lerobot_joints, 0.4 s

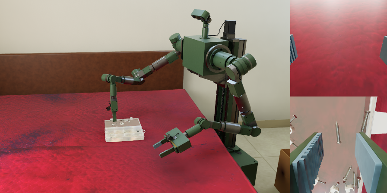R joints 148 -79 -129 -63 43 104 40, 548 -211 27, 1 8 -100, -19 -98 -8, 32. L joints -63 -90 102 -130 20 37 -16, 464 391 91, 93 -1 -38, -1 -100 1, 86. Camera 983 1618 874, -32 -88 -34, -94 34 0
{"right_j1.pos": 147.6, "right_j2.pos": -78.6, "right_j3.pos": -128.6, "right_j4.pos": -62.9, "right_j5.pos": 43.4, "right_j6.pos": 103.9, "right_j7.pos": 40.4, "right_grip.pos": 37, "left_j1.pos": -63.2, "left_j2.pos": -89.7, "left_j3.pos": 102.4, "left_j4.pos": -129.9, "left_j5.pos": 19.9, "left_j6.pos": 36.8, "left_j7.pos": -15.6, "left_grip.pos": 100}

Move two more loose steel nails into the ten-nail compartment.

{"right_j1.pos": 148.1, "right_j2.pos": -78.0, "right_j3.pos": -128.3, "right_j4.pos": -61.6, "right_j5.pos": 43.6, "right_j6.pos": 103.1, "right_j7.pos": 39.0, "right_grip.pos": 42, "left_j1.pos": -63.5, "left_j2.pos": -89.3, "left_j3.pos": 102.3, "left_j4.pos": -130.2, "left_j5.pos": 19.6, "left_j6.pos": 37.2, "left_j7.pos": -15.7, "left_grip.pos": 100}
